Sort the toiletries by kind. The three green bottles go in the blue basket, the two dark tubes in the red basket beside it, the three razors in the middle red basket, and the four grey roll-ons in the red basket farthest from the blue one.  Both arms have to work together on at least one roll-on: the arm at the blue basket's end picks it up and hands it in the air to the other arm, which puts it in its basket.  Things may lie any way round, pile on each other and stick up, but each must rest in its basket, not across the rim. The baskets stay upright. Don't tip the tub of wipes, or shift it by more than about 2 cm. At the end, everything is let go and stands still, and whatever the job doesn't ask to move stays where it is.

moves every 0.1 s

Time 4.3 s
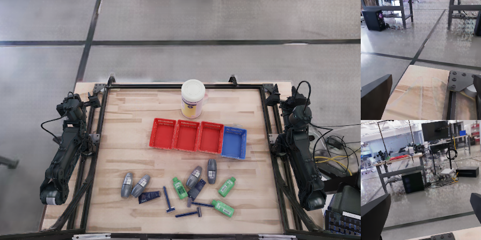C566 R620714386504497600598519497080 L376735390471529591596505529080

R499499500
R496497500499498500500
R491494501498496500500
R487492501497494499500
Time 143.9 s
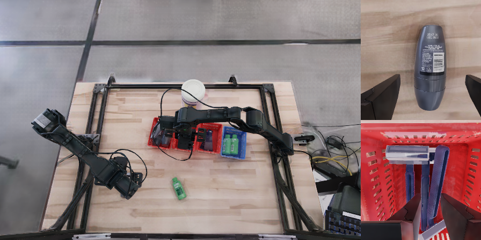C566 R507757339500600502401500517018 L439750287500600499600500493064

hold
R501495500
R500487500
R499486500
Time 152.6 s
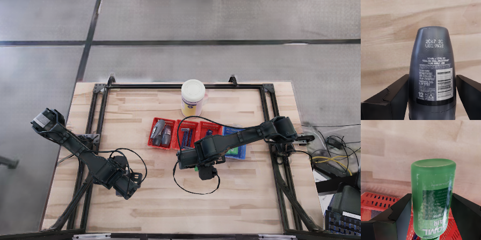C566 R521738308488599508402489487037 L439745286500600500599500489044

R554503540500514495490
R556506536501513495490
R556509532501513495490
R555511528500512496490
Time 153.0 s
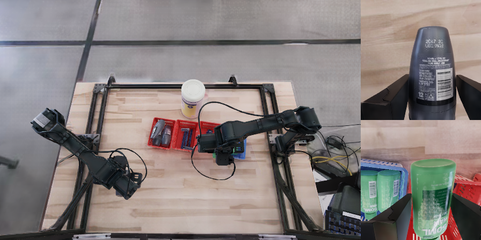C566 R544740321496599510400495504037 L439745286500600500599500489044

R551512522500511496490
R545512518500509496490
R537512513500508497490
R527509508500506498490
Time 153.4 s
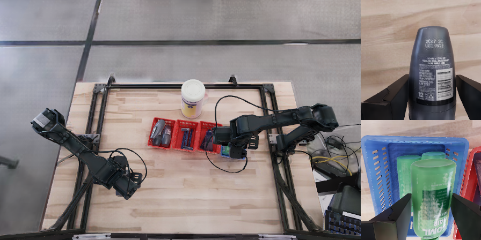C566 R560744328501599510401499516037 L439745286500600500599500489044

R516506504500503499490
R507502502
R503501501
hold
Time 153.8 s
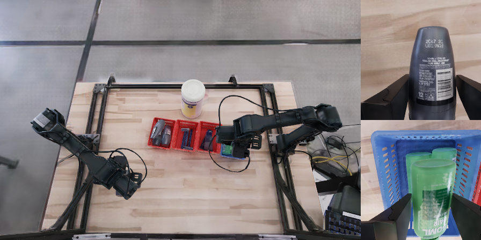C566 R563745329501599510402500519037 L439745286500600500599500489044

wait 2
L503499501
L513496505
L525493512500501500490
L536490520
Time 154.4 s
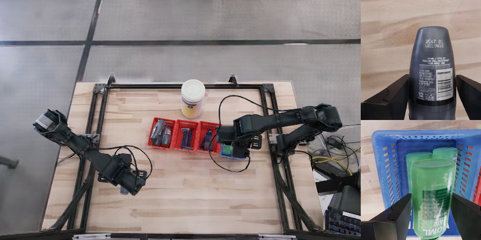C566 R563745329502599510402500519037 L446743289500600500599500489044

L544488528
L549486538500501499490
L550487548501502499490
L548487558
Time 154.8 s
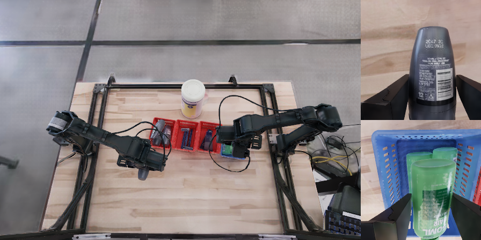C566 R563745329502599510402500519037 L465739305500600500599500487044

L544488566501502500490
L537490571
L528492571500502500490
L519494567
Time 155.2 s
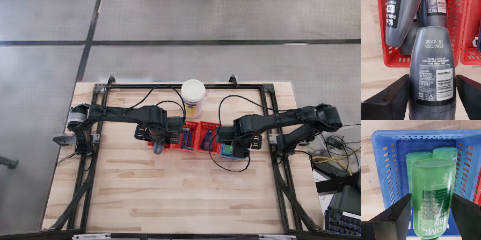C566 R563745329502599510402500519037 L479735332500600499599500485044

L512496558
L507497544501501500490
L503498526
L501499510
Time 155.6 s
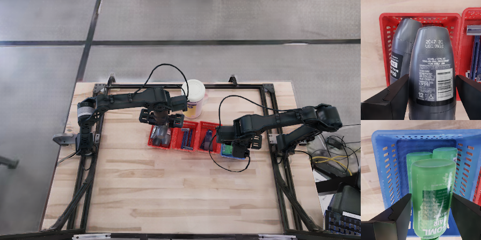C566 R563745329502599510402500519037 L482734347500600500599500483044

hold
hold
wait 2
R500501501 L501506500
R502503502 L500512499
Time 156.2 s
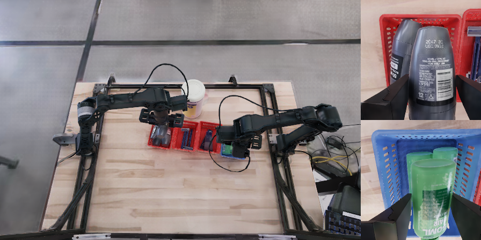C566 R563745329502599510402500519037 L482735347500600500599500483044

R501502502 L500512499
R501507501 L500508500
R500512500 L500507501
R500515500 L500508500
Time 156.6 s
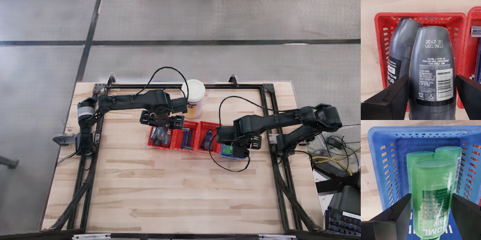C566 R564749329502599510402500519037 L482739347499600500599500483044

R500516500 L500508500
R499513500 L500507500
R500510500 L500507500
R500509500 L500508500
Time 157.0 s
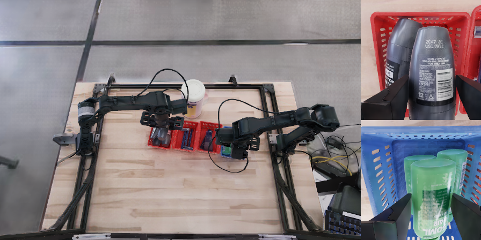C566 R564753329501599510402500519037 L482742347500600500599500483044

R500507499500500500514 L500507500500500500514
R500505500500500500505 L500505500500499500505
R500503500 L500502500
hold
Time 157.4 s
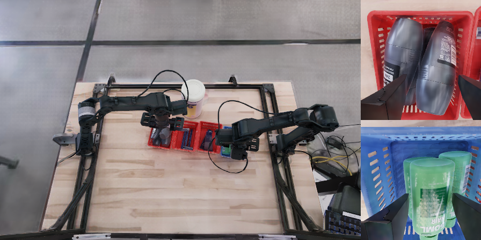C566 R564755329501599510402499519042 L482743347500600500599500484049

R500494500 L500495500
R499487500 L500489500
R499487500 L500487500
R500487500 L499488499
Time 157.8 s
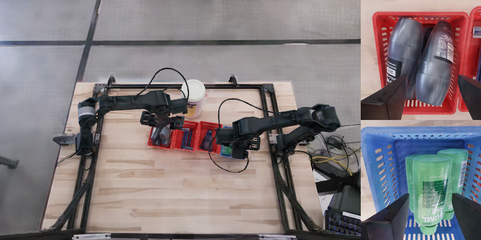C566 R564751329502599510402500519042 L482740347499600500599501484049

R500486500 L499488500
R500484500 L500486500
R500487500 L500488500
R500487500500500500537 L500492500
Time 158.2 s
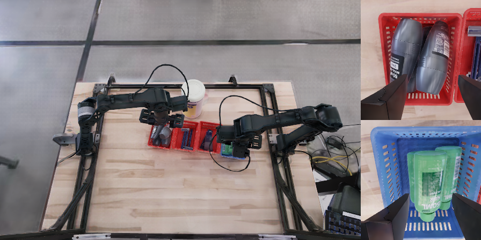C566 R564746329502599510402500519047 L482735347499600500599500484049

R500486500500500500537 L500494500
R500484500500500500526 L499495500
R500485500500500500506 L499495500
R500486500 L500495500
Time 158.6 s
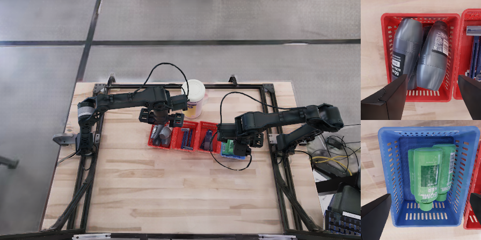C566 R564740329501599510402500519079 L482733347499600500599501484049

R500487500 L500495500
R500488500 L500496500
R500490500 L500496500500500500531
R500491499 L500497500500500500531
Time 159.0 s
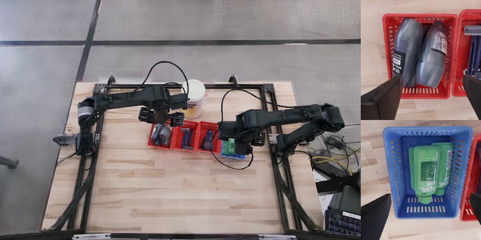C566 R563736329501599510402499519079 L482731347500600500599500484067

R500491499 L500496500500500500521
R499492500 L500497500500500500505
R499493501 L500497500
R500494500
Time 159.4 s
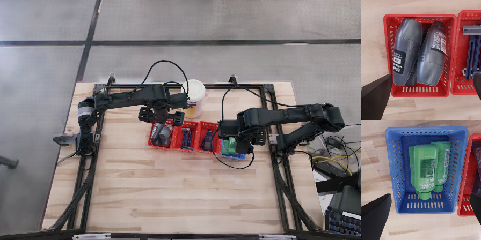C566 R563733329501599510402499519079 L482730347500600500599500484080

R500494500 L500498500
R500494500
R500495500 L500498500
R499495500 L500498500
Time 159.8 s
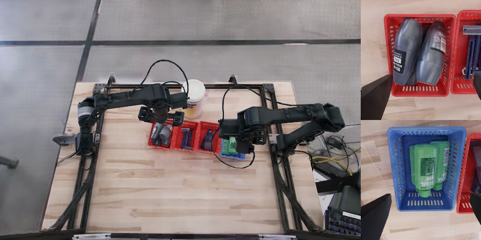C566 R563731329501599510402499519079 L482729347500600500599500484080

R499495500 L500498500
R500495500 L500499500
R500495500 L500499500
R500494500 L500498500
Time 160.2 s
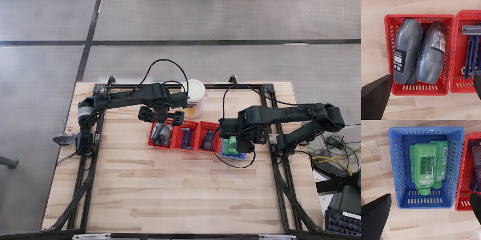C566 R563729329501599510402499519079 L482728347500600500599500484080

R500494500 L499498500
R500495500
R499496500 L500499500
R499498500
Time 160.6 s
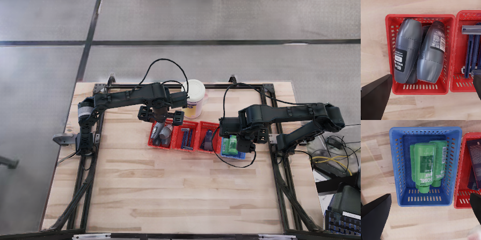C566 R563727329501599510402499519079 L482727347500600500599500484080

hold
hold
hold
hold
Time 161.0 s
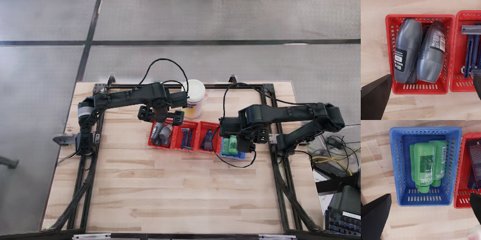C566 R563727329501599510402499519079 L482727347500600500599500484080

hold
hold
hold
hold
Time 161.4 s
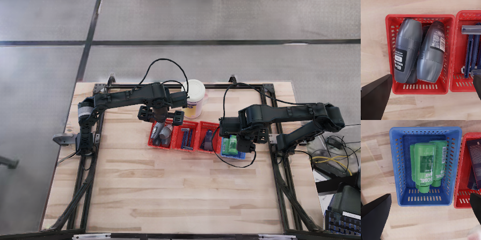C566 R563727329501599510402499519079 L482727347500600500599500484080

hold
hold
hold
hold
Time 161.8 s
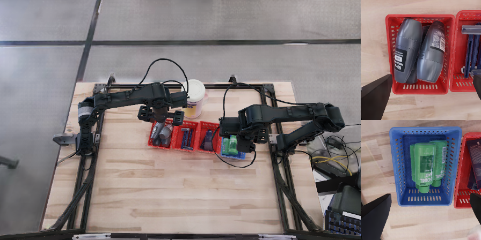C566 R563727329501599510402499519079 L482727347500600500599500484080

done
